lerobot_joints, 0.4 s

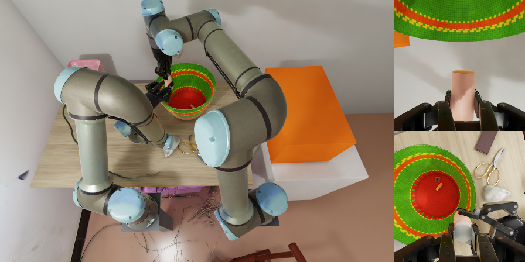R joints 114 -68 69 -92 -91 -45, 544 125 387, 0 0 -100, -94 35 0, 27. L joints 71 -55 136 -261 -108 0, 545 125 337, 80 -60 0, 60 80 0, 35. Camera -130 3 1082, 48 -1 -88, -4 -100 -1
{"right_j1.pos": 114.1, "right_j2.pos": -67.7, "right_j3.pos": 69.3, "right_j4.pos": -92.2, "right_j5.pos": -90.6, "right_j6.pos": -44.6, "right_grip.pos": 31, "left_j1.pos": 70.8, "left_j2.pos": -55.2, "left_j3.pos": 135.6, "left_j4.pos": -261.2, "left_j5.pos": -108.2, "left_j6.pos": 0.5, "left_grip.pos": 40}

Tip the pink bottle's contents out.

{"right_j1.pos": 113.8, "right_j2.pos": -68.0, "right_j3.pos": 68.8, "right_j4.pos": -91.5, "right_j5.pos": -89.9, "right_j6.pos": -58.7, "right_grip.pos": 0, "left_j1.pos": 70.8, "left_j2.pos": -55.2, "left_j3.pos": 135.6, "left_j4.pos": -261.3, "left_j5.pos": -108.2, "left_j6.pos": 0.5, "left_grip.pos": 0}
